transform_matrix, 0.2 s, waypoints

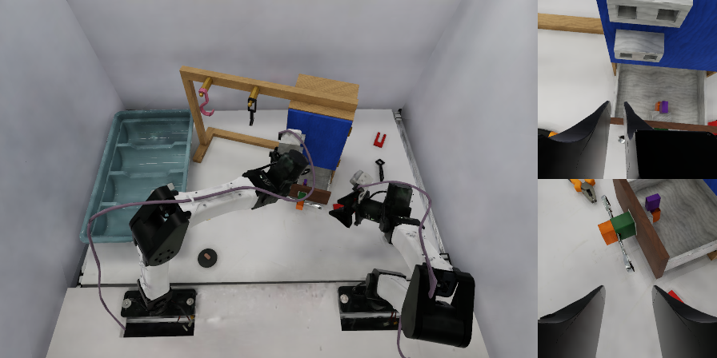R 252 -216 106, 54 76 -36, 79 -60 -10, 48. L 359 -60 174, 87 -17 -45, -19 -98 1, 15. Camera -167 10 942, 53 -2 -85, -2 -100 1
right matrix: 0.294 0.791 0.536 0.252 0.229 -0.603 0.764 -0.216 0.928 -0.102 -0.358 0.106; gripper: 0.048
left matrix: 0.447 -0.191 0.874 0.359 -0.080 -0.982 -0.173 -0.060 0.891 0.007 -0.454 0.174; gripper: 0.015

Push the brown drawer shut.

right matrix: 0.252 0.756 0.604 0.258 0.314 -0.654 0.688 -0.215 0.915 0.017 -0.402 0.102
left matrix: 0.378 -0.149 0.914 0.362 -0.056 -0.989 -0.138 -0.020 0.924 0.001 -0.383 0.225; gripper: 0.022
